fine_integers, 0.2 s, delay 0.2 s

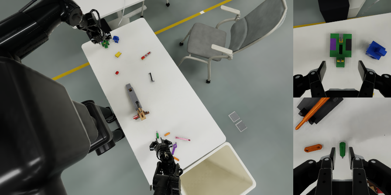R 309 -259 42, 11 32 -94, -95 32 0, 27. L 279 573 67, 7 37 -92, 99 -14 2, 71. Camera 280 -142 846, 11 21 -97, 89 -46 0
30884,-25915,4178,-16658,23091,2893,2709,27854,57314,6680,-21624,-18871,-4495,7139

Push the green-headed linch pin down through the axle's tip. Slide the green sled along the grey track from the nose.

31000,-25803,4216,-16674,23053,2884,2727,27854,58723,5406,-21281,-18249,-5138,7181
